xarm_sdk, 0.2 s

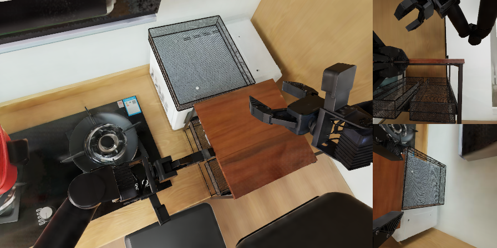R 377 -232 405, 80 12 -59, 15 -99 0, 103. L 285 -87 257, 5 -100 -1, 4 1 -100, 0. Camera 183 124 906, 29 -25 -92, -32 -94 15
right.set_servo_cartesian([377.2, -232.2, 405.4, 179.8, -54.1, 8.7])
right.set_gripper_position(850)
left.set_servo_cartesian([285.2, -87.5, 257.3, -90.7, 2.1, -176.9])
left.set_gripper_position(0)

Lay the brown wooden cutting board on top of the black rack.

left.set_servo_cartesian([286.5, -87.4, 258.2, -90.6, 2.3, -176.8])
